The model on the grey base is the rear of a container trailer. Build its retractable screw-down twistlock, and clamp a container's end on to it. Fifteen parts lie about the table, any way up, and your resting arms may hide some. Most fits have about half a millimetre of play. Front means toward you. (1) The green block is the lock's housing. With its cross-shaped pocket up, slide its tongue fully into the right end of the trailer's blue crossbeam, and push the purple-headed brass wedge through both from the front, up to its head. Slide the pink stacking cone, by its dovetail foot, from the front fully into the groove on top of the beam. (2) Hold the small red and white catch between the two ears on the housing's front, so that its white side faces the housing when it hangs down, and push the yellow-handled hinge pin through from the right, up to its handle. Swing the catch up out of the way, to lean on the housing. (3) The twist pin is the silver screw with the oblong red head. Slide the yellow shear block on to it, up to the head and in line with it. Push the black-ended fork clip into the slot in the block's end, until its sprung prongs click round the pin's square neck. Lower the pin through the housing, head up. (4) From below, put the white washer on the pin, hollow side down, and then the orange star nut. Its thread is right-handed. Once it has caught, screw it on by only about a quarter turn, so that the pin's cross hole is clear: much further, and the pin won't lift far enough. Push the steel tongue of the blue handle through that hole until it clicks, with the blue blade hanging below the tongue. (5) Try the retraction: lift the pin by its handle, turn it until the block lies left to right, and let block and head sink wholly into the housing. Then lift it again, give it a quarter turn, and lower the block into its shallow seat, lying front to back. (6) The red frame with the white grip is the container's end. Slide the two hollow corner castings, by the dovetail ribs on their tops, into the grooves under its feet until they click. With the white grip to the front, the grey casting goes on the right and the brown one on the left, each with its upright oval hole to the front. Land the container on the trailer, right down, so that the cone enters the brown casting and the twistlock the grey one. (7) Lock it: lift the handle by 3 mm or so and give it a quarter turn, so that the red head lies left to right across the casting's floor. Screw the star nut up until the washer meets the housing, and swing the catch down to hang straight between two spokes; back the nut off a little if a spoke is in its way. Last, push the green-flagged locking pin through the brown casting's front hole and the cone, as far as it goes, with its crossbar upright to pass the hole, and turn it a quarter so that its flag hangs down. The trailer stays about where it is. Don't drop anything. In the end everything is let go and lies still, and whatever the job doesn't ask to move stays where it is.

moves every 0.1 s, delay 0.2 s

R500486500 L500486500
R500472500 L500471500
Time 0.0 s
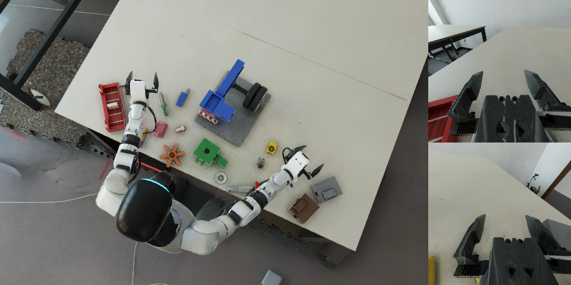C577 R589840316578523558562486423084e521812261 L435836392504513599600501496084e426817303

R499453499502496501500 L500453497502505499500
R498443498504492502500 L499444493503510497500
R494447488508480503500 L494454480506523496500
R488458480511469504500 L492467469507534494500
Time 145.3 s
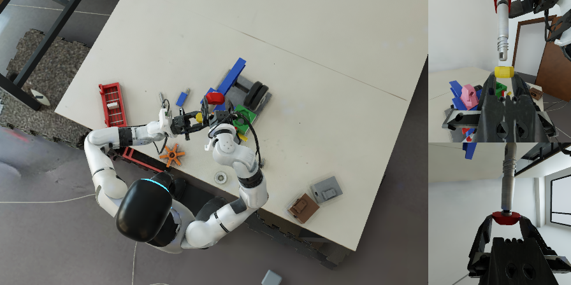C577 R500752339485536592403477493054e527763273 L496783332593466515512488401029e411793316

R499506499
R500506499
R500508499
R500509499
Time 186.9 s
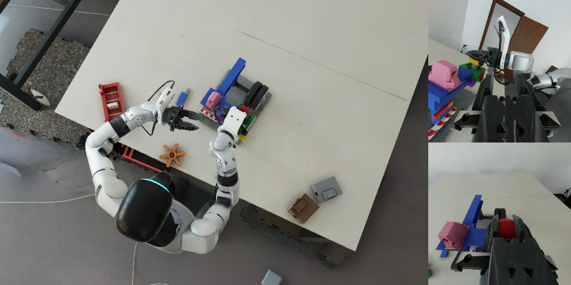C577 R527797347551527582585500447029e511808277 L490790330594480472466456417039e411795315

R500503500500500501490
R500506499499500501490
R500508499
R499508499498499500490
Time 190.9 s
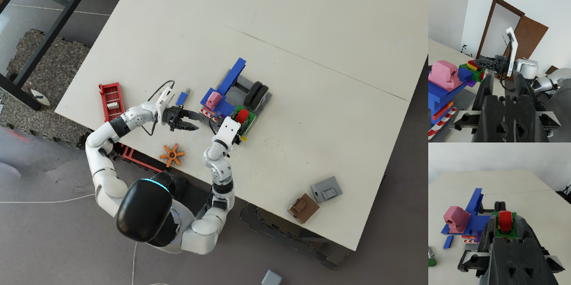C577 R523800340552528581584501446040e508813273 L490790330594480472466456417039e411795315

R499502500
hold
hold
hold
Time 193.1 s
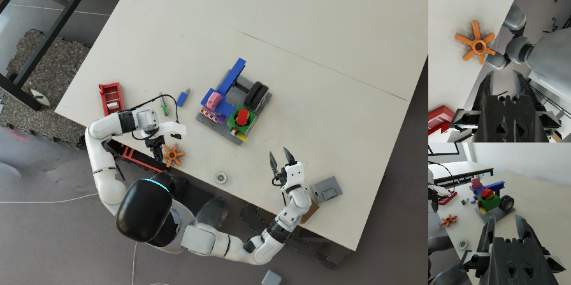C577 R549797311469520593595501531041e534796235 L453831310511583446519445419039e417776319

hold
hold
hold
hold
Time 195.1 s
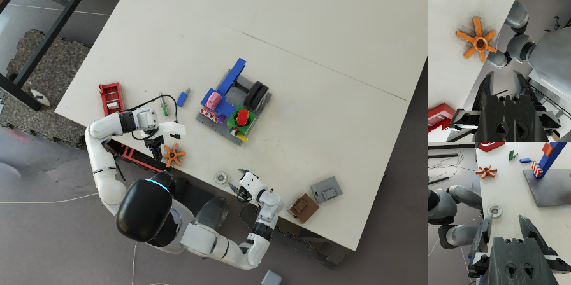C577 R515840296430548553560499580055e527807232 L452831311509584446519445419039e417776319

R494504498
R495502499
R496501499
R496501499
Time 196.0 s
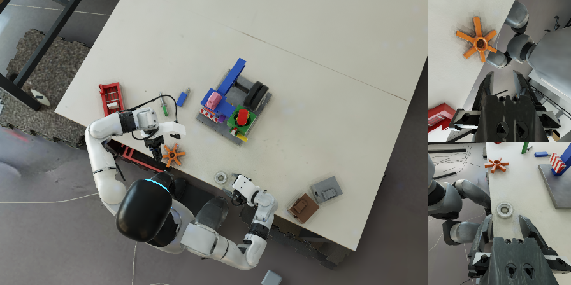C577 R511844293427550547555500584055e526809232 L452831311509584446519445419039e417776319

R493504505
R486509509
R482512511
R482512511
R487509508
R492506506
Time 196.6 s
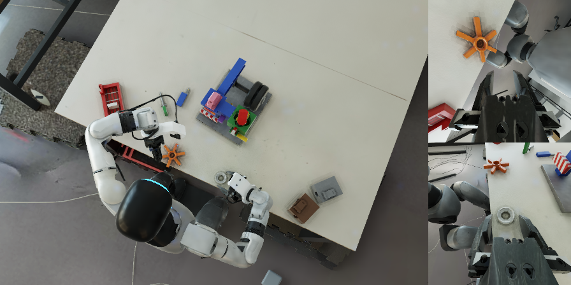C577 R506847296427549547555501584055e524811233 L452831311509584446519445419039e417776319

R496503503
R498501502
hold
hold
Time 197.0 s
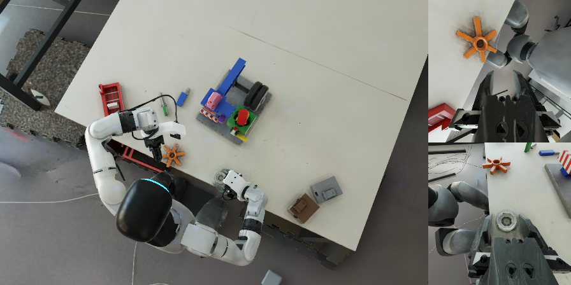C577 R503849297427550547555501584055e523812235 L452831311509584446519445419039e417776319

hold
R500500501501499500460
R500500501501499500460
R500500500501499500460
R500500499500500500462
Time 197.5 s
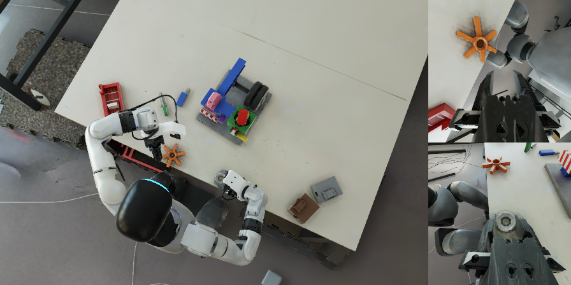C577 R503849298427550547555501584040e523813235 L452831311509584446519445419039e417776319

R500500499500500500462
R500500499500500500462
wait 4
R500490499 L511492504499497494516
R500480499 L523483509499494488517
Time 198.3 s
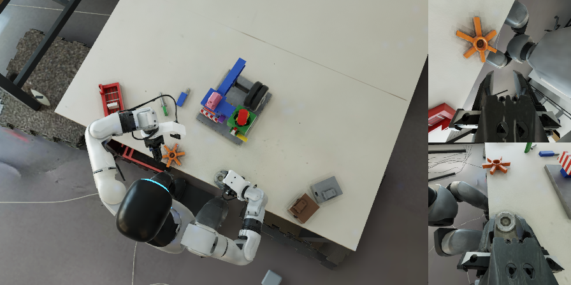C577 R503849298427550547554500584039e523812235 L452831311509584446519445419039e417776319

R500470505506494492490 L539470515497490478509
R500466512513487483490 L549461517496488471500
R501468515518482476490 L553454519495488467500
R503473516519480472490 L554451519495489465500
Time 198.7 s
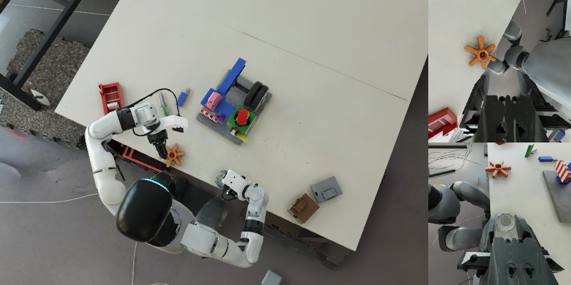C577 R503843298428553545550494586039e526809234 L460825314526580447517442421055e417775319

R503477516520480471490 L551449519493490464500
R504479515520479470490 L549446519493490462500
R504479515520480470490 L545443520492490461500
R505478515520480470490 L543440520491490460500
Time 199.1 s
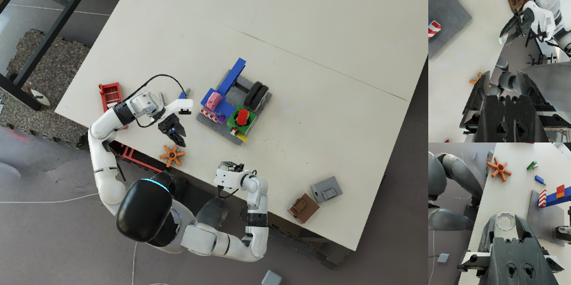C577 R505832304439567543516457589039e531804239 L481808322565556449500432426055e420776320

R505478515520480470490 L540438521489490459500
R506478516520480469490 L536435521487490458500
R506477516519481468490 L529441520487491462500
R507477515519482468490 L522447518487491466500
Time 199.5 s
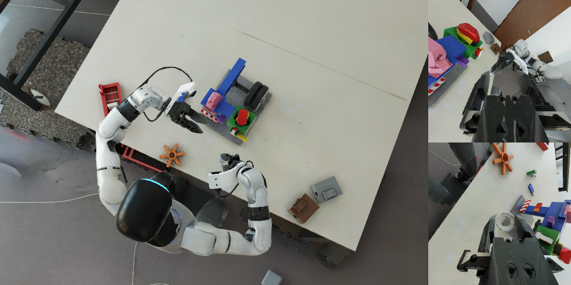C577 R506824310454575547475438574039e534799244 L496789329588514454476429434055e425780321

R508475515519482468490 L511466513491494479500
R508474515519483468490 L503481507496497489500
R508472516519483468490 L500492503499499496500e504506499
R508472515519484467490 L500493499500500497500e503506499
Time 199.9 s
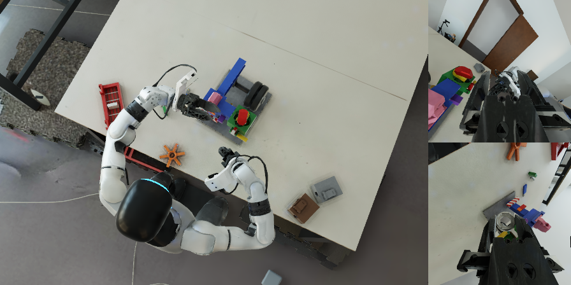C577 R508816314469578555441439553039e535794249 L502777333591485461462431439055e430783321

R509470515518485466490 L499496499
R509468515518485466490 L498496500
R510466515517486465490 L500497498
R511466515517487465490
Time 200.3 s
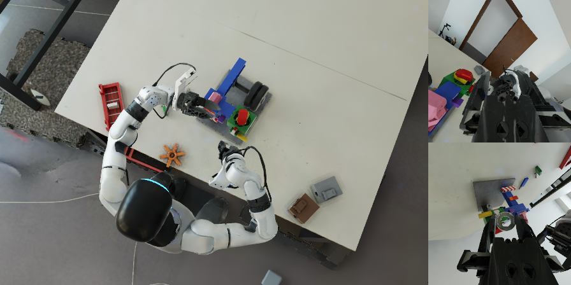C577 R510806319487573568412461525039e536788253 L502776334591483462461431438055e431784320

R511464514516489464490
R512462513516490463490
R512459513516492463490
R514458512516494462490e496487513 L500502500
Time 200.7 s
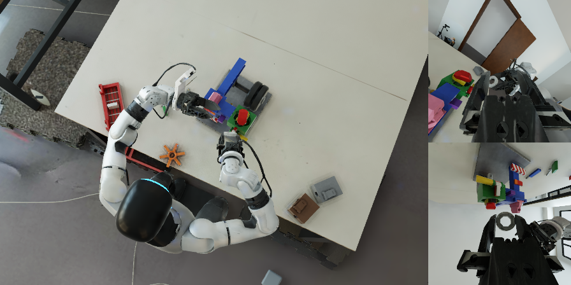C577 R513794324502559580400499503039e536782257 L502775333590482461460432439055e431785320

R513460510514496466490
R512462509513497470490
R509474506509500482490
R506486504505501492490
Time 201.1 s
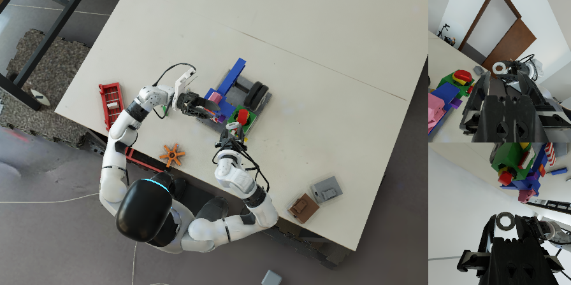C577 R516780328516539591411546496039e535777261 L502775333590482461460432439055e431785320

R503493502502501499490
R502493502
R502493502
R502493502
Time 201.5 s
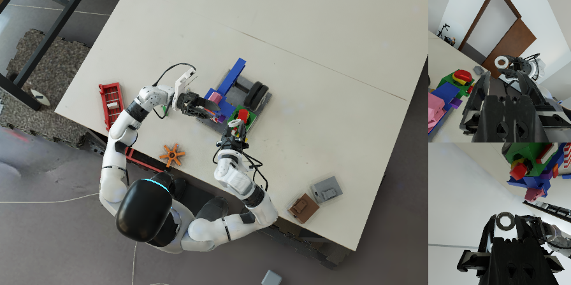C577 R517778328518535592415552497039e535776262 L502775333590482461460432439055e431785320

R502495502
R501497502
R501498501
hold
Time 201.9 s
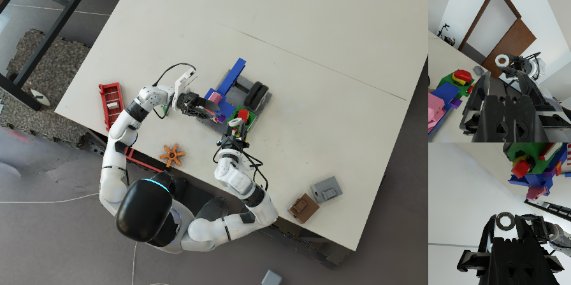C577 R517776329519534592414552498039e535776262 L502775333590482461460432439055e431785320

hold
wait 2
L505499497
L509498495499501500500
L510497494
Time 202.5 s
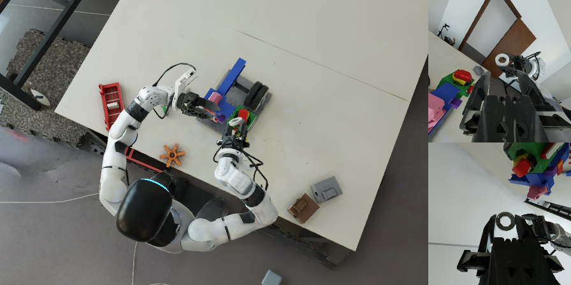C577 R517776329519534592414551498039e535776262 L502776333591483461461432439055e431785320

L508496496
L508494498499499499500
L508493498498499498500
L508493498498499498500
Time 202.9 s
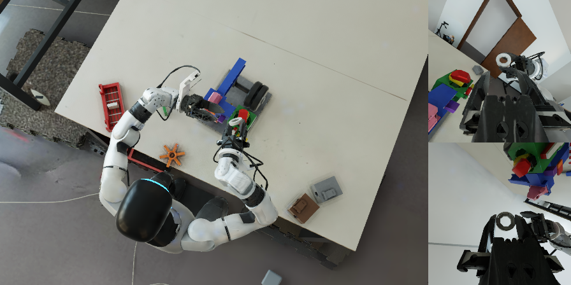C577 R517776329519534592414551498039e535776262 L505776332590483461461430440055e433785320

L508493498
L506495499
L503495500e504504499
L501495500e502504499
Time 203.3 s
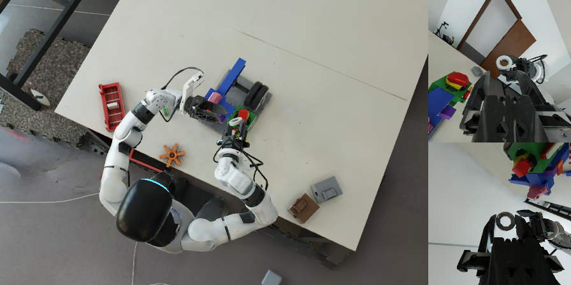C577 R517776329519534592414551498039e535776262 L508776331591482462461429441055e434786320

L500497500
hold
hold
hold
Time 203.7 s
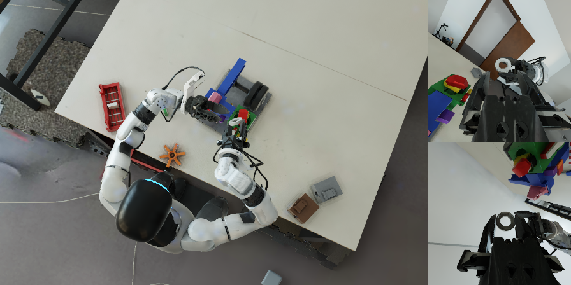C577 R517776329519534592414551499039e535776262 L508774331590481462460430441055e435786320

hold
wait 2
L504499498
L508498496
L512496495
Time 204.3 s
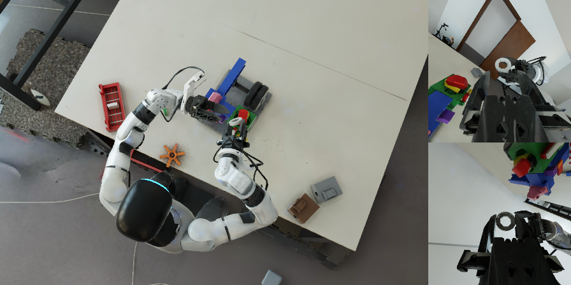C577 R517776329519534592414551499039e535776262 L509775331591481462460430441055e436786320

L512493495501500499500
L516492494
L519493494
L516493495
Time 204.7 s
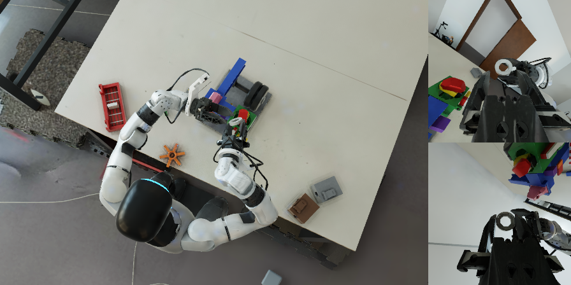C577 R517776329519534592414551499039e535776262 L512774329590482461461430441055e438786319

L510495498
L504498500
L502497500
L501497500
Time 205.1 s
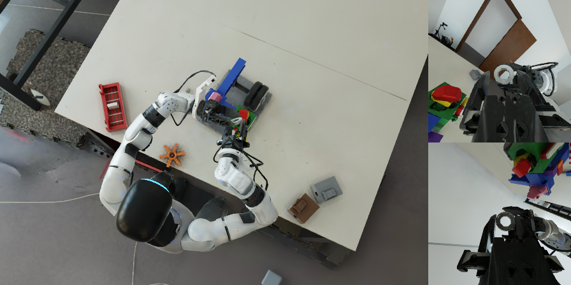C577 R517776329519534592414551499039e535776262 L517773327590482462461430440055e442785318

L501497500
L501497499
L501497499
L501498499
